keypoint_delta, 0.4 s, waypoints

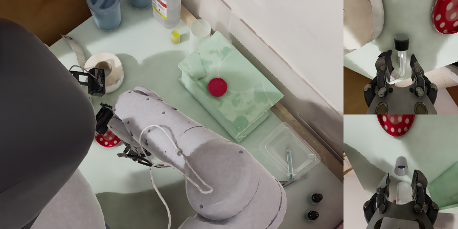R -63 1029 246, 0 100 -1, 52 0 85, 61. L -271 1088 376, 11 99 1, 11 0 -99, 45. Camera 1105, 0 95 30, 100 0 0

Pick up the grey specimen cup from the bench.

R501520501521499533480499466 L500500500501500495500500504
